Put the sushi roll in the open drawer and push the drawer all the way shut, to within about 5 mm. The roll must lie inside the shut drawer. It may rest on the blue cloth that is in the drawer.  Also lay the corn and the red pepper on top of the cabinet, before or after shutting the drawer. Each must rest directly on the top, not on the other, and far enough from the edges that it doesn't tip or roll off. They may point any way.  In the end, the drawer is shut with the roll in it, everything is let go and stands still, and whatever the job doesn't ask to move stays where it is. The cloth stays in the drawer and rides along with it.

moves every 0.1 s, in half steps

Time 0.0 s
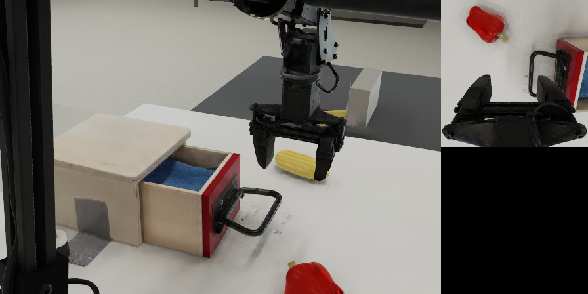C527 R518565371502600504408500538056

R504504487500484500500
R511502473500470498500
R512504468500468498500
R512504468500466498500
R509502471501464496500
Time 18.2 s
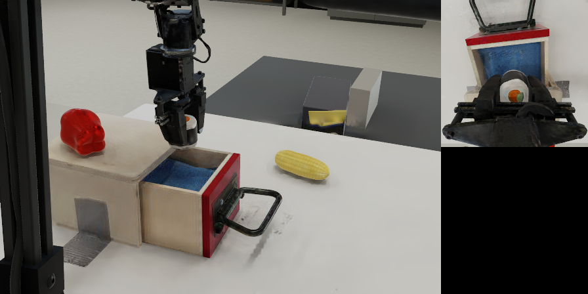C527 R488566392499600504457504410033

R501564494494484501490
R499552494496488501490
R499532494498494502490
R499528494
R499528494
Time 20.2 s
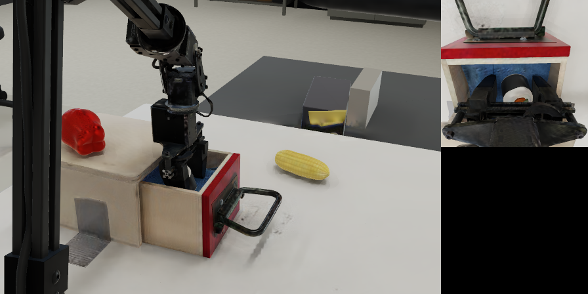C527 R488581391498600503465502406044

hold
R502478500
R504454503502500498500
R518440499
R533426498
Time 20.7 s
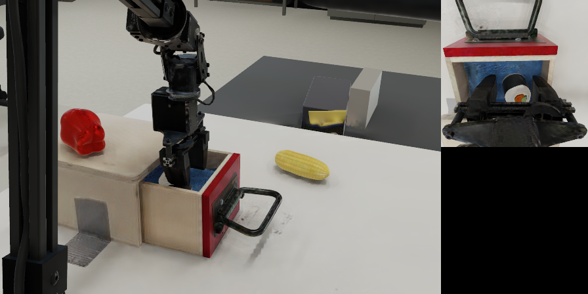C527 R490575389498600500466499406044

R552452493
R560480492
R560502484500502500500
R558512482
R558520482
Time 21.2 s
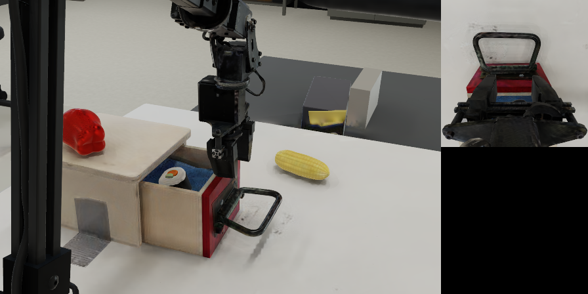C527 R504572385498600502466501406044

R562524482
R560524484
R559524488
R546530490
R532534491
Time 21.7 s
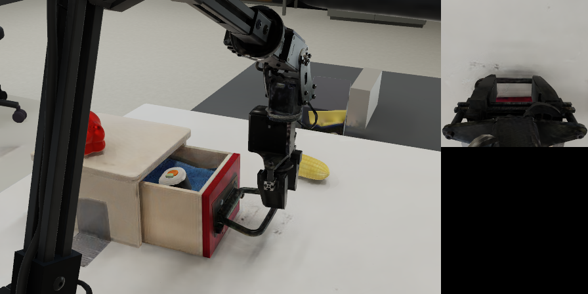C527 R517580381498600502465501406044

R522530492
R511516496
R505516497
R504518501
R502520498
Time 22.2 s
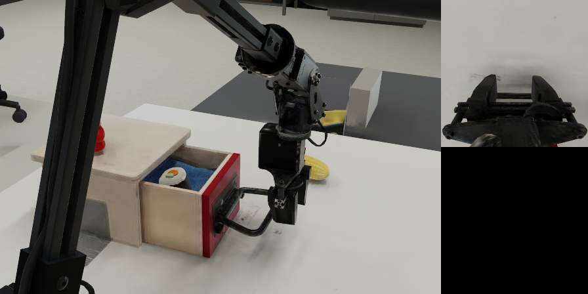C527 R520585381499600502465502406044

R502518498
R502514498
R502514498
R504514499
R504514499
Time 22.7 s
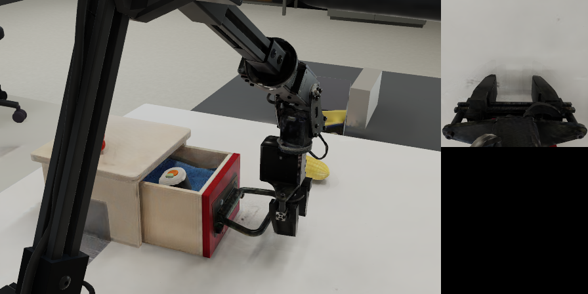C527 R520589381499600502465502406044

R502508498
hold
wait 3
R480496511
R460492521502496498500
R443492527
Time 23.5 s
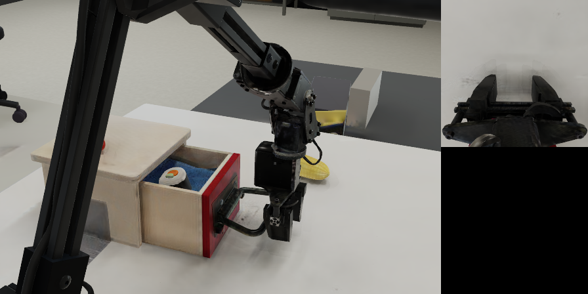C527 R518590381498600502464501407044

R429492534
R449492524
R449494524
R449492526
R449492524
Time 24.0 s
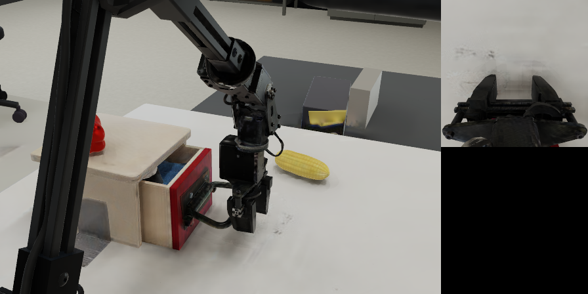C527 R508590385498600501464501407044

R458494519
R466492519
R469492517
R471492517
R472492520
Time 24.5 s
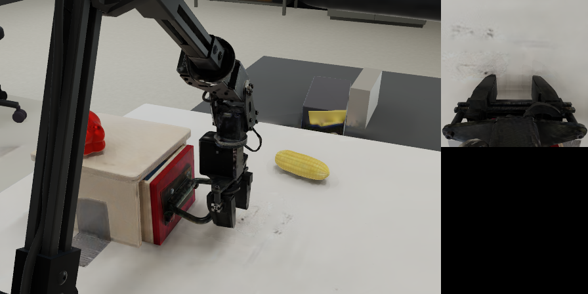C527 R502590387498600501464501407044

R473490518504496501500
R473490516
R473490518
R473492518
R479492515
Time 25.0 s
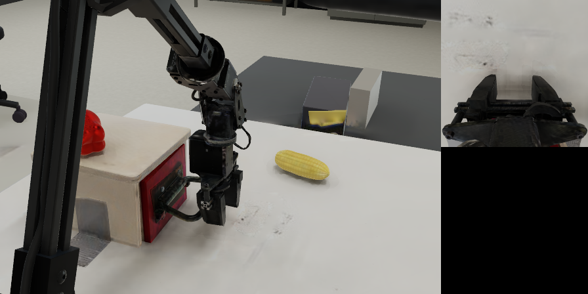C527 R499590389498600501465501406044

R483490513
R486490512
R486492512
R486492512
R490492510
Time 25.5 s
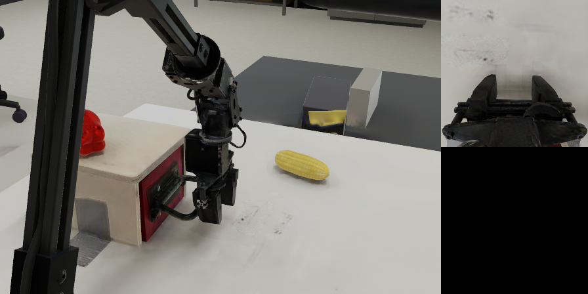C527 R498590389498600502465501406044

R495494507
R495496505
R497496506
R497498504
hold
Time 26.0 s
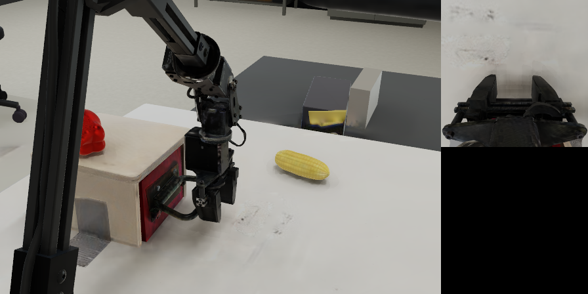C527 R498590390498600502464501407044

hold
R513486494
R528472489500502500500
R541470511504508499512
R552478529507514497512
R559492535504516499507
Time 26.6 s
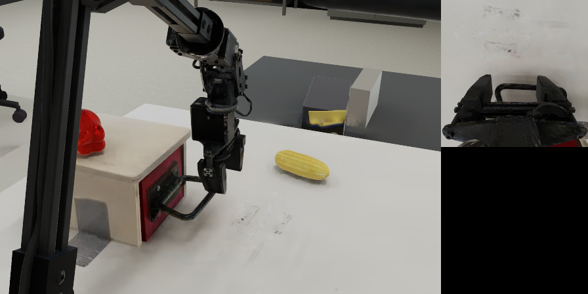C527 R501581397500600509465509407055

R566502532504520499500
R568504532504520499500
R566502532504520499500
R568504532506522499500
R568506532504520499500
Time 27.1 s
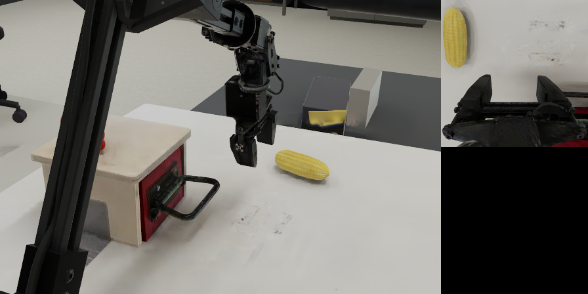C527 R512578410503598518456517412056

R568510532504520499500
R569512532505520497500
R553516511500514498500
R550518507500514498500
R553516511500516498500
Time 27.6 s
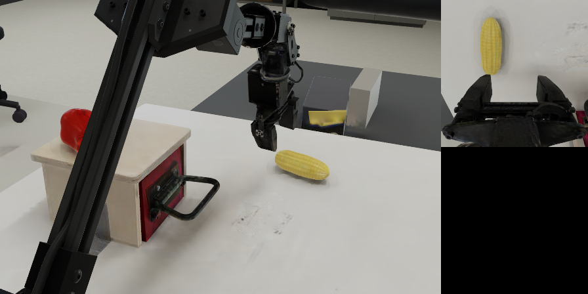C527 R520577420506597525449524417056

R553518511500514498500
R545522498498512500500
R542526493496512499500
R540528493496512499500
R538528492496510499500
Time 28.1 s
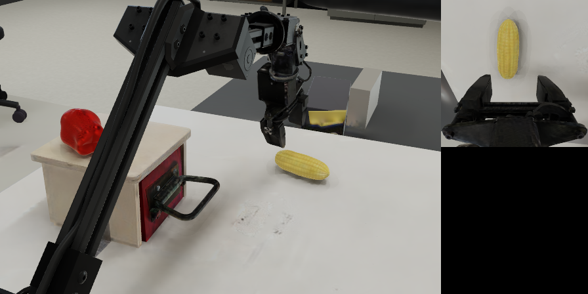C527 R524579425508596527446527420056

R536528490496510499500
R538524490496510499500
R538524490496510499500
R539526488496512499500
R537524486496510501500
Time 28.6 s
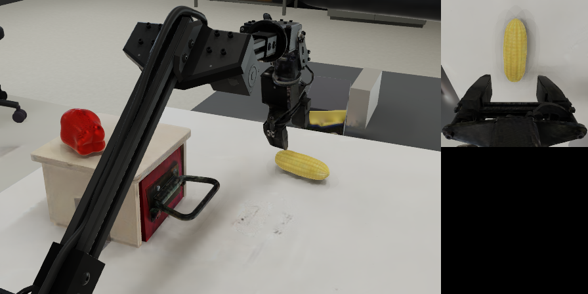C527 R525581427509595529445529422056

R534520481496508501500
R532516479494508499500
R532516479494508499500
R532516479494508499500
R530516479494508501500
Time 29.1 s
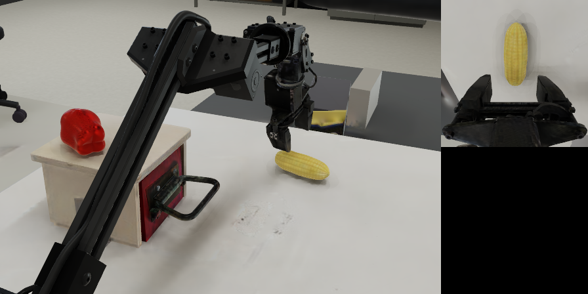C527 R527582426509596527443527422056

R523512484496506499500
R514506492
R505504495
R500502498
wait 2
R505522505
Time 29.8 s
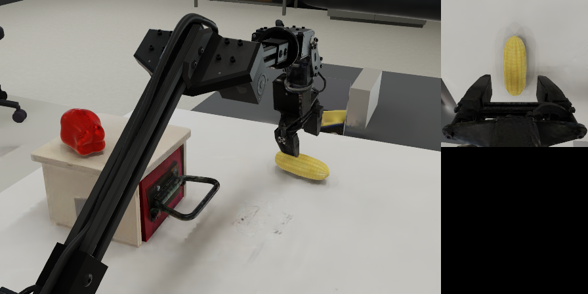C527 R530583425509596526442526423056

R510546512502500498500
R510556512500500498491
R507550509498500500491
R507532509502500500494
R505520507
